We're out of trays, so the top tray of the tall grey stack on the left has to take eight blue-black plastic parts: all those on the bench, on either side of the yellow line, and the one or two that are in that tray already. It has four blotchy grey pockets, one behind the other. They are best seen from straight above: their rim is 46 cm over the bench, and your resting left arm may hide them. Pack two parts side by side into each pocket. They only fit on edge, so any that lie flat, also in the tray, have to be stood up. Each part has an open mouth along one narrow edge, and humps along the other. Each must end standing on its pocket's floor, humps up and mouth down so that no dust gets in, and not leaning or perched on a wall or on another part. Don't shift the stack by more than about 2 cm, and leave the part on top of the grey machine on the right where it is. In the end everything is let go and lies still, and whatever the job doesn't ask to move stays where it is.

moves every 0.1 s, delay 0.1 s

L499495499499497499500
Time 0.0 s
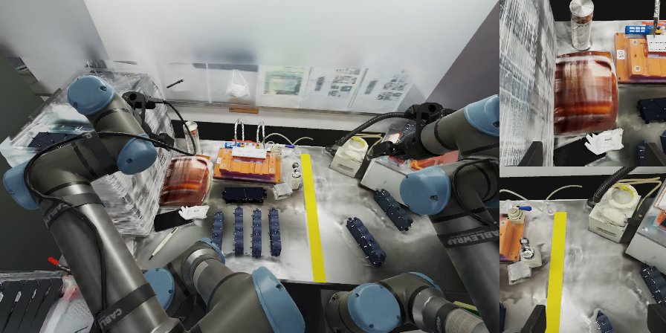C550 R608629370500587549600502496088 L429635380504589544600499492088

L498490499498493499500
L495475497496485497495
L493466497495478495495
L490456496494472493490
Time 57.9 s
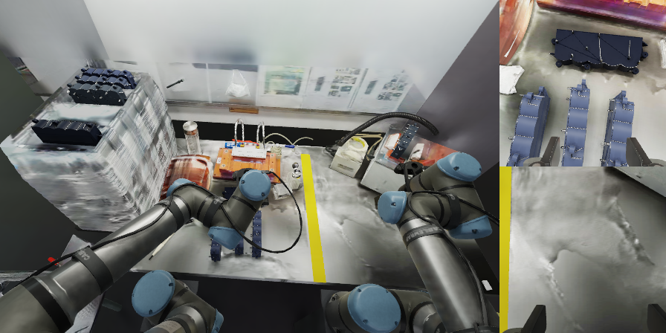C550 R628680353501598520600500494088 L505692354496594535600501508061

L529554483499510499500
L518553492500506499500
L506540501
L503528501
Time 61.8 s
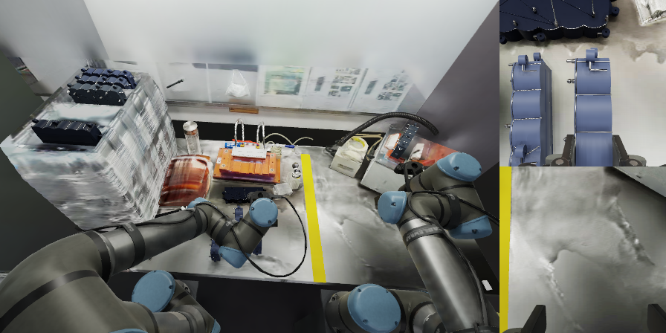C550 R628680354501598520600500494088 L513702352501594534600500497034

L486425512500492500490
L478428517500487500490
L467435526500481500490
L462439529500478500490
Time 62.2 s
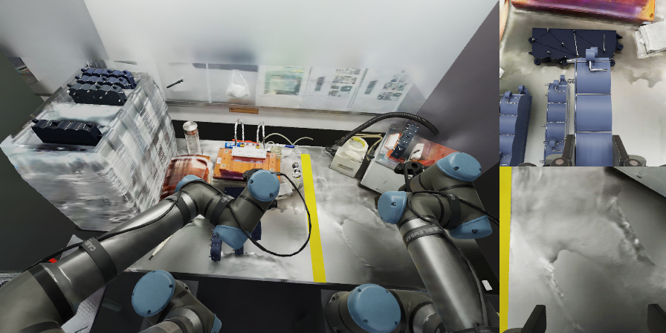C550 R628680354501598520600500494088 L505677359495594534599500514034

L457442533500475500490
L457442533500474501490
L456443533500474501490
L457444532500473500490
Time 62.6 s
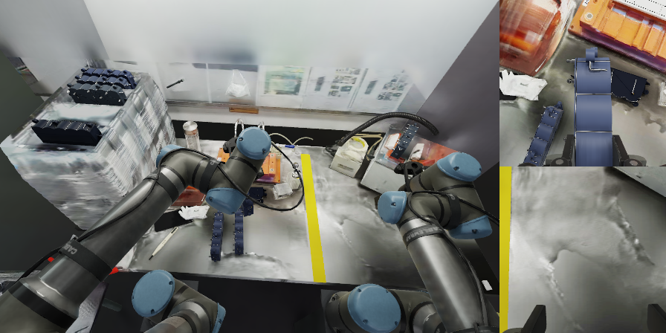C550 R628680354501598520600500494088 L490657371484594531590500545034

L457444533500473500490
L457443533500473500490
L457443533500473501490
L456443532500473500490
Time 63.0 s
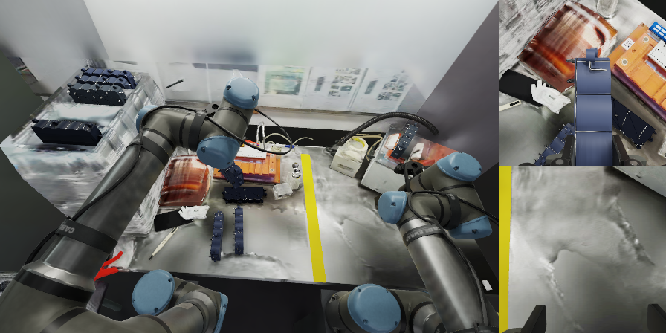C550 R628680354501598520600500494088 L477639382476594525573500569034

L457444532500473500490
L457444532500473500490
L457445532500473500490
L456445532500474500490
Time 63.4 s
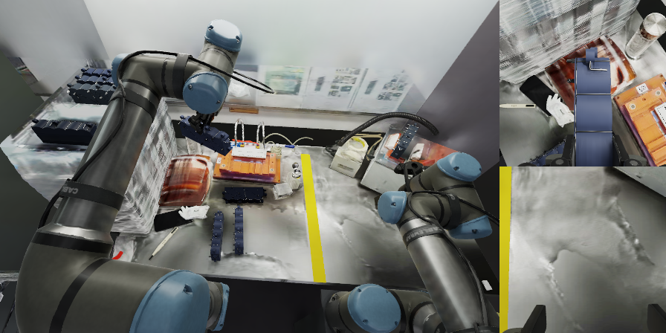C550 R628680353501598520600500494088 L462618394469594516546500589034

L452448531500476500490
L448451530499478501490
L441461528499481501490
L436467526499483500490
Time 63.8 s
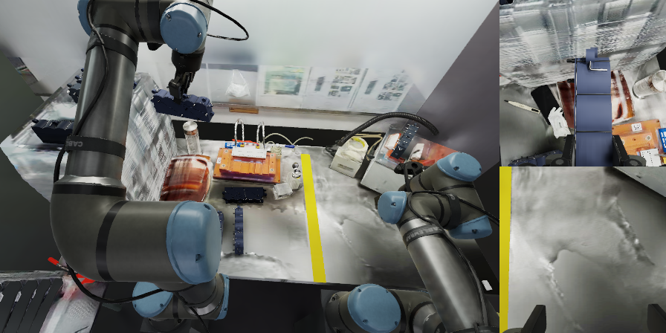C550 R628680353501598520600500494088 L441599407466594506517500599034

L429479522500488500490
L426485519500491500490
L424498514500496500490
L424502513
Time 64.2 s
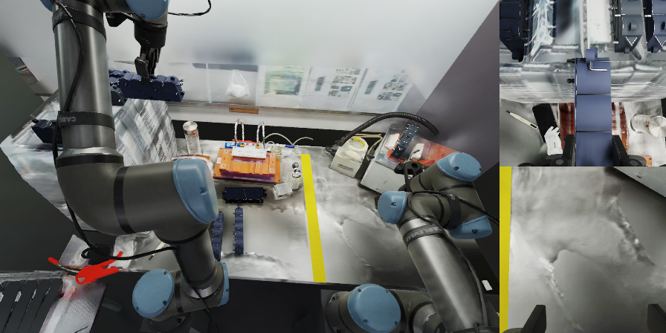C550 R628680353501598520600500494088 L418594413465594502507500600034

L423508510
L423508510
L423509510
L423509511
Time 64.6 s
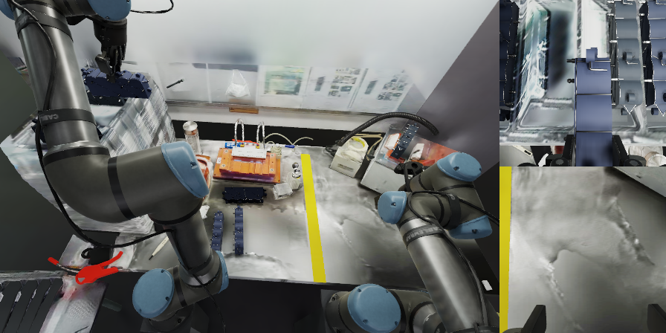C550 R628680353501598520600500494088 L388598418466594502507500600034

L430507510
L437507508
L456504506
L469503504
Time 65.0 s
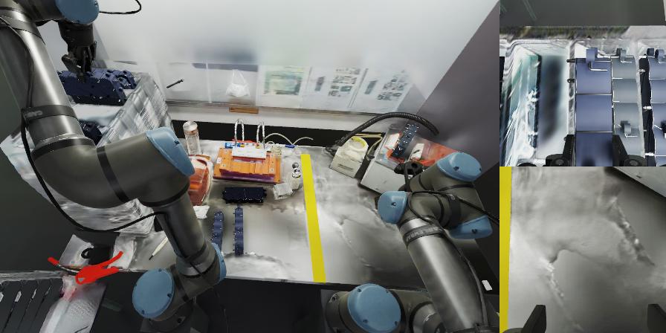C550 R628680353501598520600500494088 L368600421466594502506500600034

L487501502
L494501501
hold
hold
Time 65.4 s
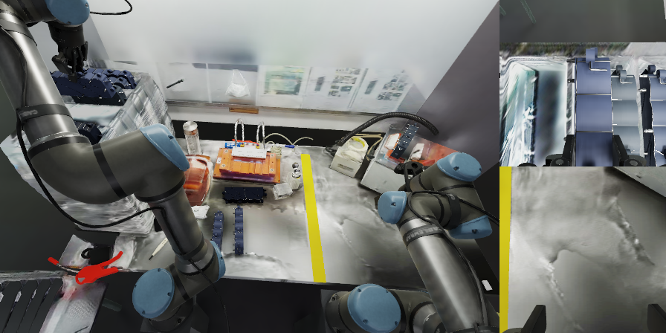C550 R628680353501598520600500494088 L365600422466594502507500600034

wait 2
L500506500
L501512500
L501518500
L501518500
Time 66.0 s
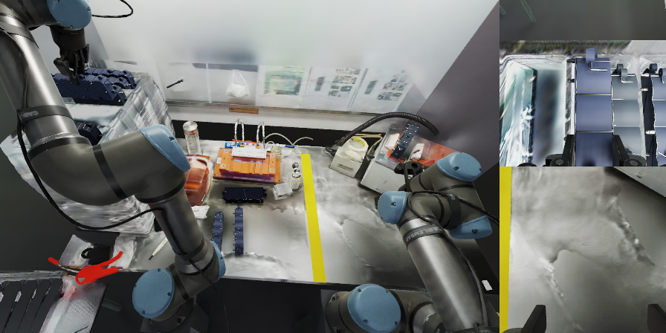C550 R628680353501598520600500494088 L365604422466594502507500600034

L501519498
L501519497
L501518496
L500517496
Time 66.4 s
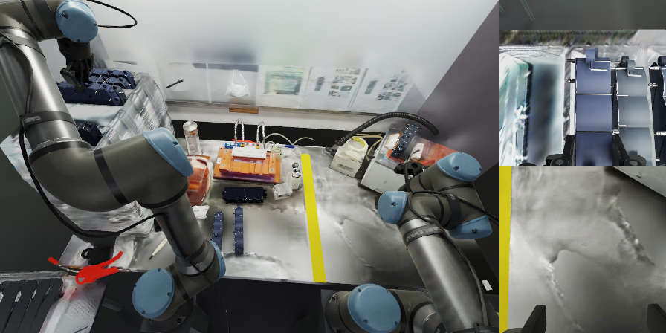C550 R628680353501598520600500494088 L365612421466594502506500600034

L499514497
L499512498
L500510499
L500510499
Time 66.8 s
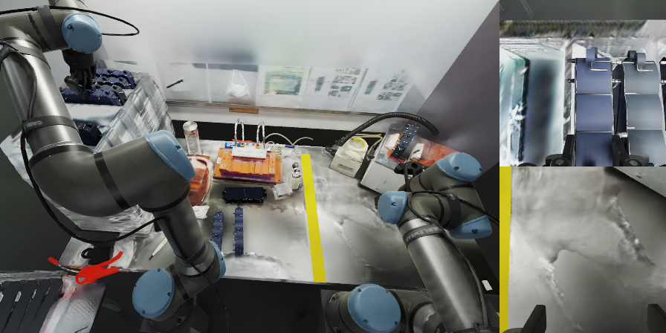C550 R628680353501598520600500494088 L365616421466594502506500600034

L500506500
L500502500
hold
hold
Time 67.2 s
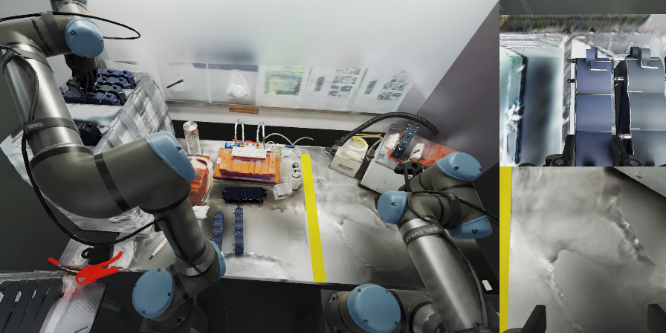C550 R628680353501598520600500494088 L365618421466594502506500600034

L500499499500500500514
L500499499500500500506
L500499499500500500506
hold
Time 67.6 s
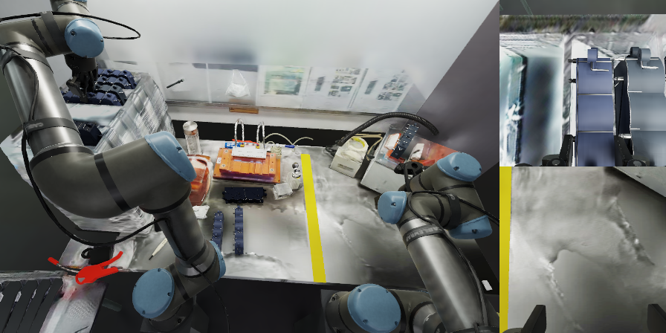C550 R628680353501598520600500494088 L365617421466594502506500600040

hold
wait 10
L500493500
L500486500
L503473500
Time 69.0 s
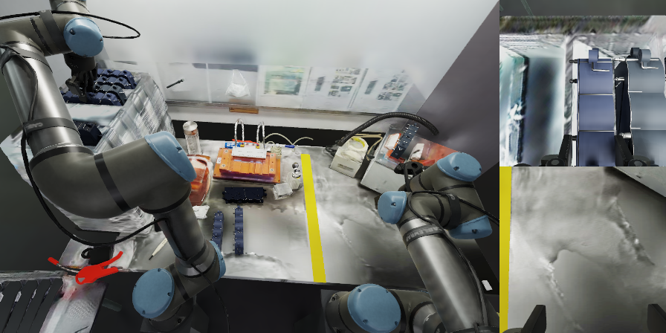C550 R628680353501598520600500494088 L365615420466594503506500600040

L506467500
L521472497500503500500
L533484494499506500500
L554495487499510500507
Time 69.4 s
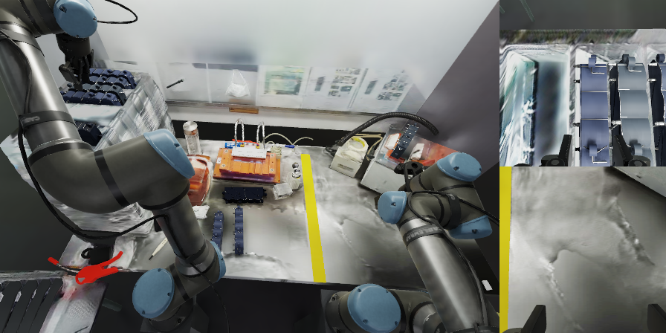C550 R628680353501598520600500494088 L371605419466594503510500600040

L564496484499513499507
L574499480499515499512
L574499481500515499505
L575501480500515500509
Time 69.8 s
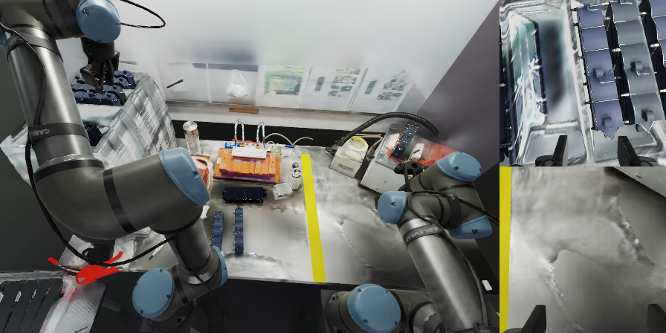C550 R628680353501598520600500494088 L396604412468594508526501596052

L574502481500515500505
L573510479499516500508
L571517477499517499500
L565529474499518499505
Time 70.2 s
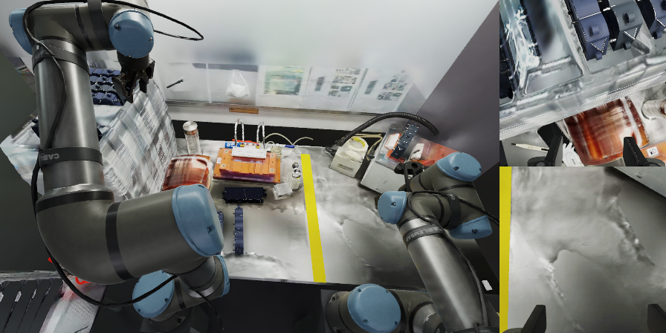C550 R628680353501598520600500494088 L422607403470595513545502590060

L561536474500518499500
L553548473500518499500
L548553472500518499500
L542558472499518499500
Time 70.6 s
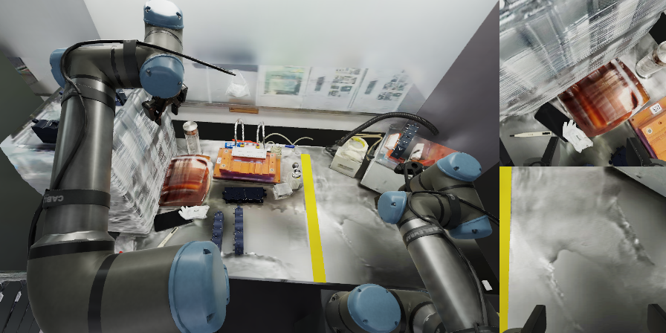C550 R628680353501598520600500494088 L441623392475595518564502577061

L541559472499518499500
L541560472499518499500
L541560472500518499500
L541559472500518499500
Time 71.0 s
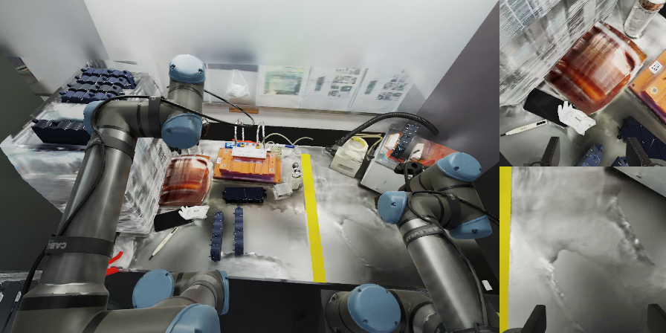C550 R628680353501598520600500494088 L456644381481596522579502561061

L541560472499518499500
L541560472499518500500
L541560472499518500500
L541560472500518499500
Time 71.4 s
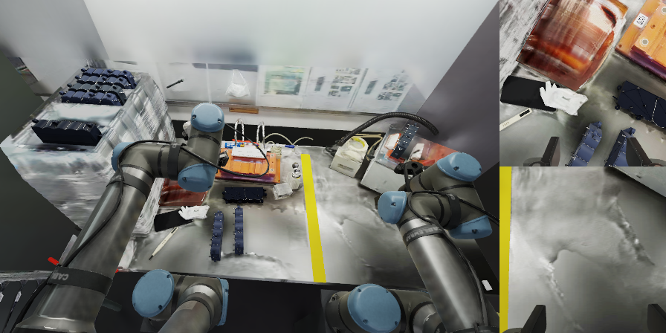C550 R628680353501598520600500494088 L472668369488596525592502539061

L541560471499518499500
L541560471499518499500
L541559471499518499500
L539560474500517499500
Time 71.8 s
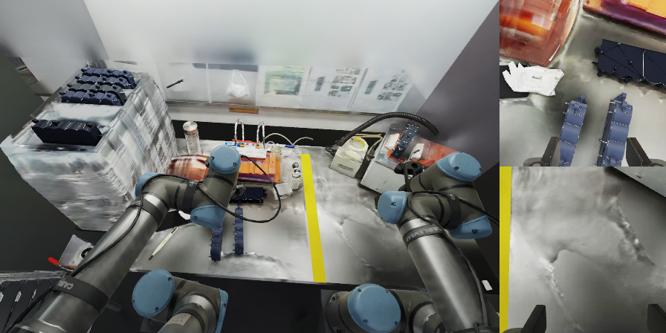C550 R628680353501598520600500494088 L486689358495596526598501518061

L536560476500515499500
L524558486500510500500
L514554494499506500500
L504541501
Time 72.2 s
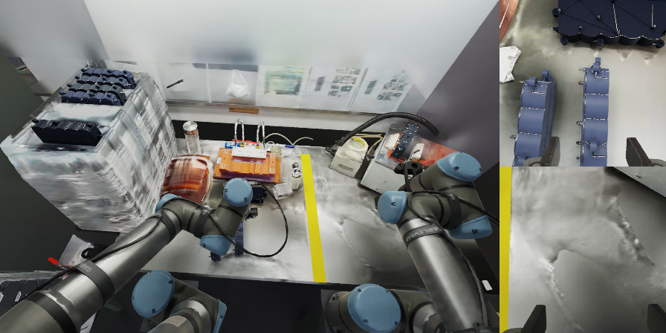C550 R628680353501598520600500494088 L494707353498597526600500506061

L502529502
L500513502
L500506501
hold
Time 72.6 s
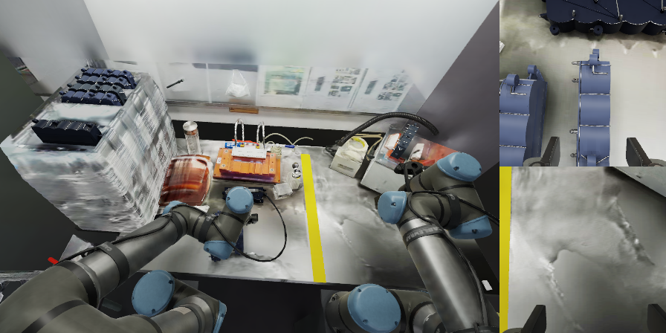C550 R628680353501598520600500494088 L494714354498597526600501505061

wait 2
L501505500500501500500
L501510501500502500500
L501514501
L501515501
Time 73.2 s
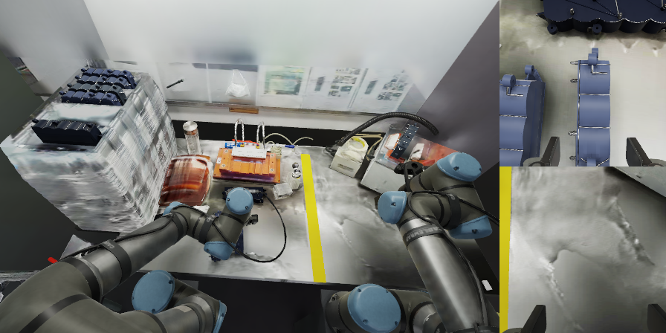C550 R628680353501598520600500494088 L495718354499597526600501504061

L500514501
L500513500
L500507500
L500503500
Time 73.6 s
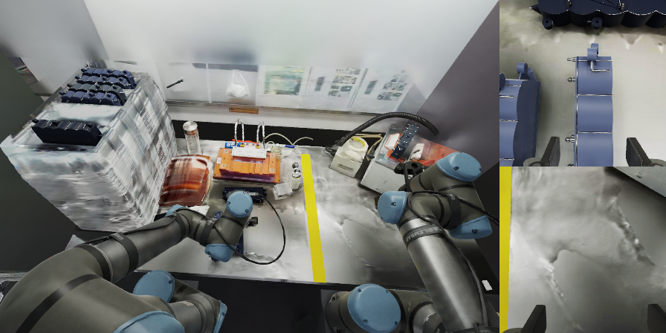C550 R628680353501598520600500494088 L495721354499597526600501504061

L500500500500501500460
L500500500500501500460
L500500500500500500460
L500500500500500499460
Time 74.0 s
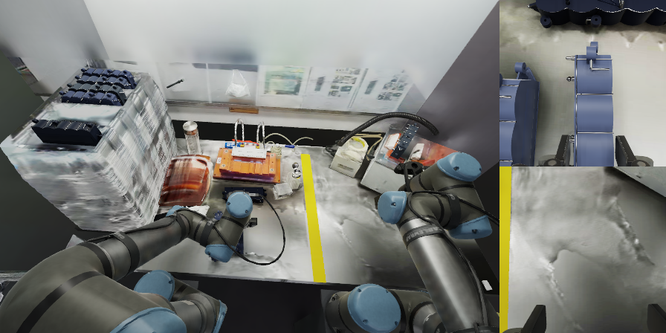C550 R628680353501598520600500494088 L495721354499597525600500503034

L500500500500500500466
L500500500500500500466
L500500500500500500466
hold
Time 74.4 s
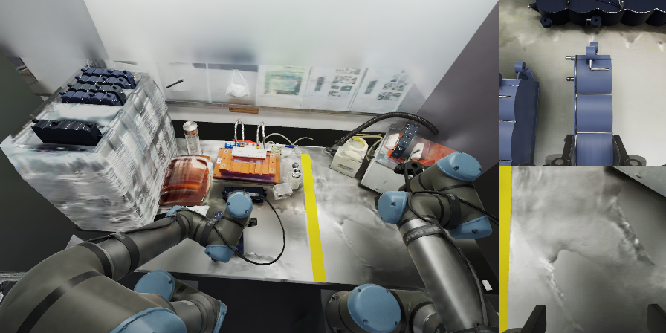C550 R628680353501598520600500494088 L495721354499597526600500503034

hold
hold
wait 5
L500493500
L500486500
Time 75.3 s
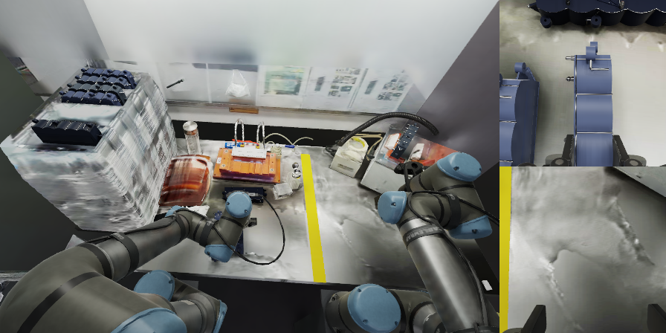C550 R628680353501598520600500494088 L495720354499597525600500503034

L500467501
L500453501
L499435502501499500490
L497428503501497500490
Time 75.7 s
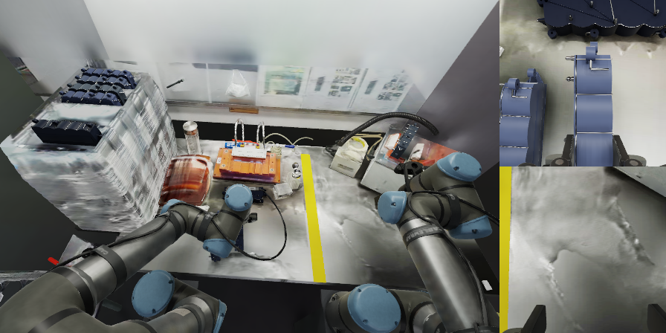C550 R628680353501598520600500494088 L494703354499597526600500503034

L490424509501492500490
L483426513500487500490
L473430519500481500490
L468433522500476500490
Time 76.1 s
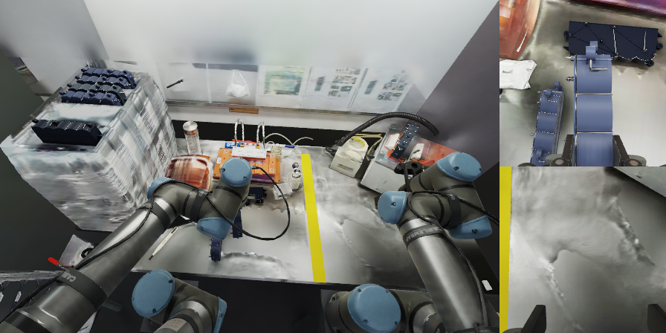C550 R628680353501598520600500494088 L488677359495597525598500521034

L464436525500473500490
L464436525500472500490
L464437525500472500490
L464436525500471500490
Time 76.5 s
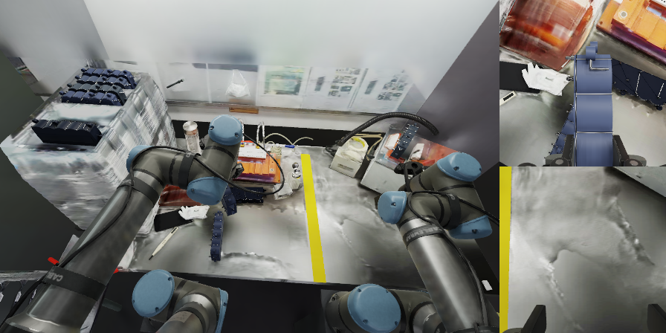C550 R628680353501598520600500494088 L475654369486597522585500553034

L464437525500471500490
L464437525500471500490
L464437525500471500490
L464437525500471500490
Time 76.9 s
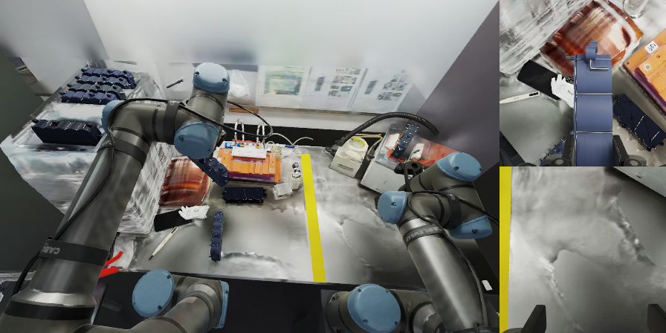C550 R628680353501598520600500494088 L464634377480597517564500577034

L464437525500472500490
L463438525500472499490
L458441525500474499490
L454445524500475500490
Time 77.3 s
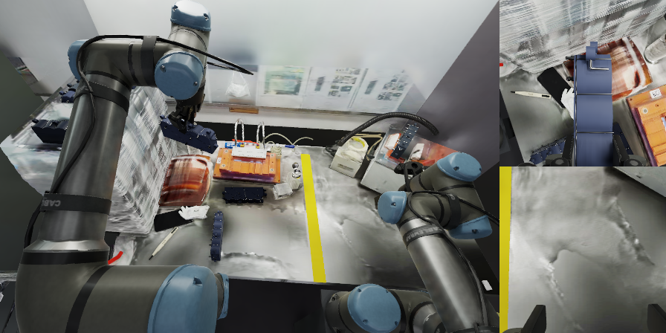C550 R628680353501598520600500494088 L451611386476597509534500594034

L446454523499479500490
L439461521499481500490
L430475519500487500490
L428484516500490500490
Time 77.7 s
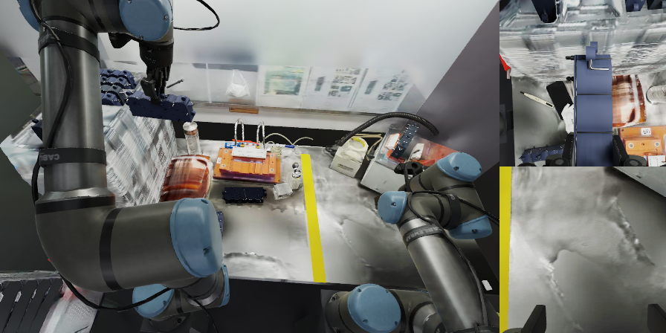C550 R628680353501598520600500494088 L427596396474597502509500600034

L425496513500495500490
L425501512
L424507510
L424509511
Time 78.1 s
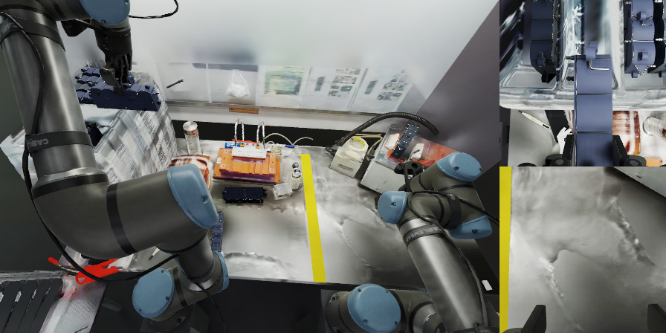C550 R628680353501598520600500494088 L400597400474597501506500600034

L424509511
L424508511
L431507509
L437506508
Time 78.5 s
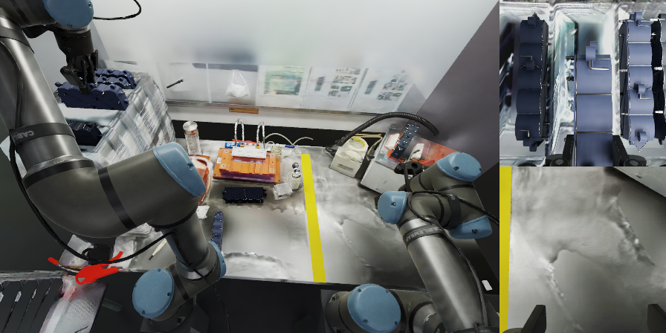C550 R628680353501598520600500494088 L377599404474597501506500600034

L457504506
L470503505
L488501503
L493500502
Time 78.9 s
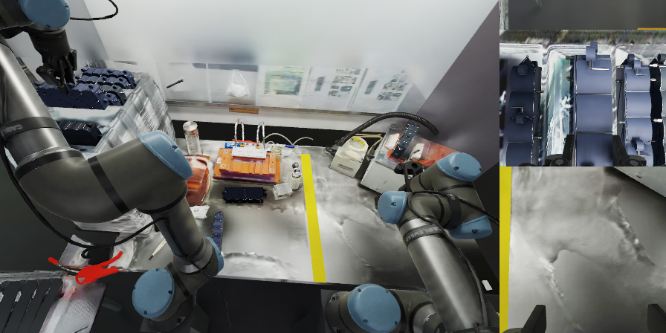C550 R628680353501598520600500494088 L365601406474597501506500600034

hold
hold
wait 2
L500506501
L501512501
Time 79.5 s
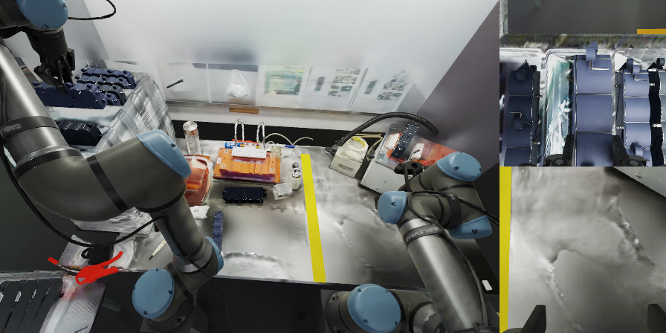C550 R628680353501598520600500494088 L364602406474597501506500600034

L501519501
L501518501500501500490
L501519502
L501519504
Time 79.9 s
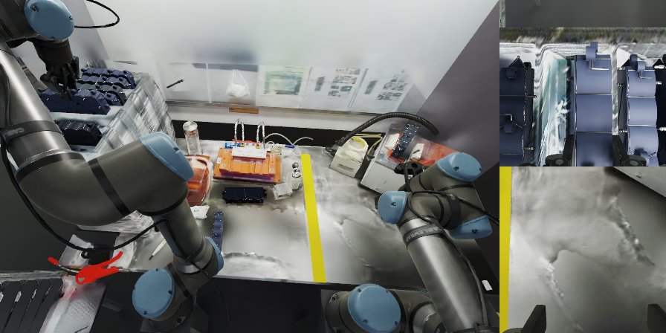C550 R628680353501598520600500494088 L364609407475597501507500600034

L501518505
L501517505
L501514502
L501513501
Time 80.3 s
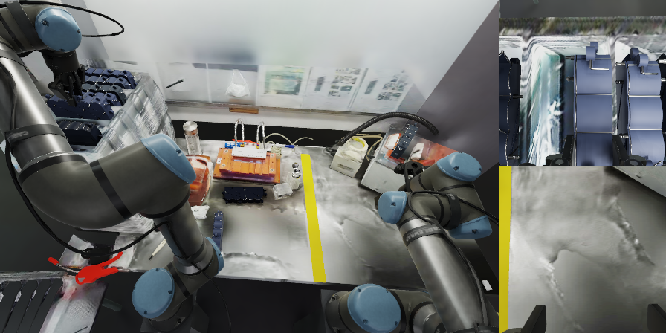C550 R628680353501598520600500494088 L364614408475597501507500600034

L501510500
L501510500
L501506500
L501502500
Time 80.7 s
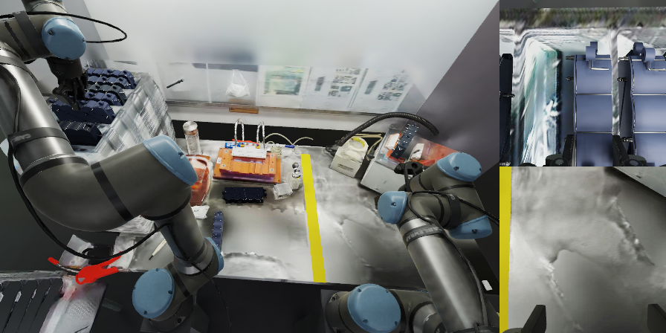C550 R628680353501598520600500494088 L365618408475597501507500600034

hold
hold
hold
L500499500500500500514
L500499499500500500506
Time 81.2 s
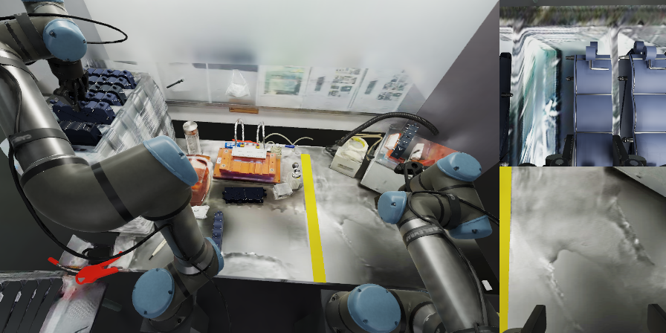C550 R628680353501598520600500494088 L365618409474597502507500600037

L500500499500500500506
hold
hold
hold
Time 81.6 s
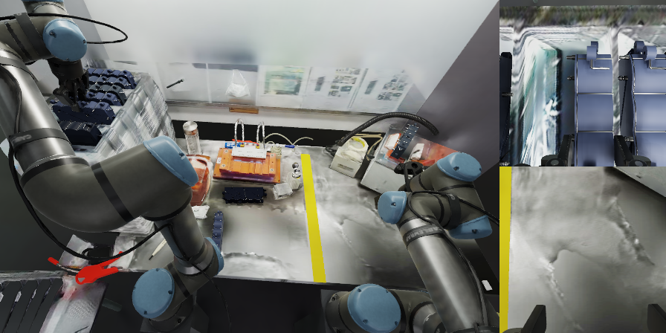C550 R628680353501598520600500494088 L365618408475597502507500600040

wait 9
L500493500
L500487500
L502474500
L505468500
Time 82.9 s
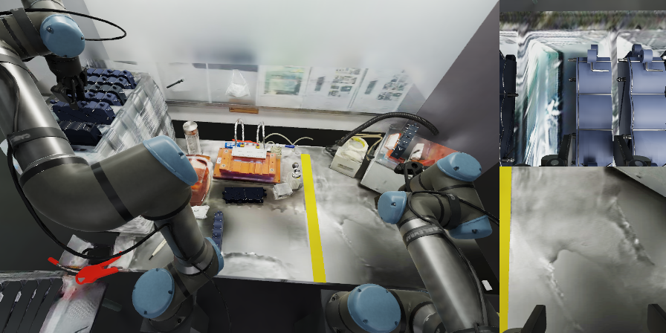C550 R628680353501598520600500494088 L365612408474597502507500600040

L516470497500503500500
L527479494500505500500
L547491489500509500506
L559495485500512500506
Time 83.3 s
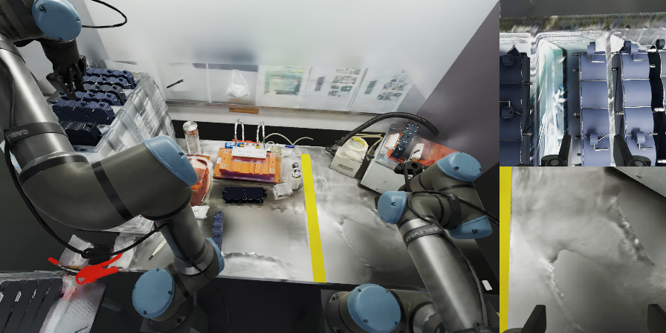C550 R628680353501598520600500494088 L373604406474597503512500599040

L570500482500514500510
L571498482500515500500
L573499482500515500509
L572499482500515500505
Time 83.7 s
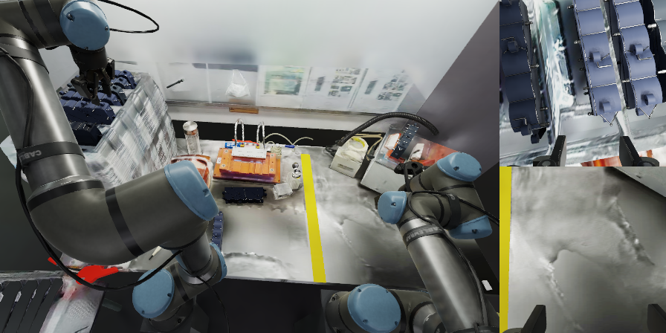C550 R628680353501598520600500494088 L398604399475597508530500595050

L571506479500516500508
L570512477500517500500
L565525474500519500506
L559533473500519500500
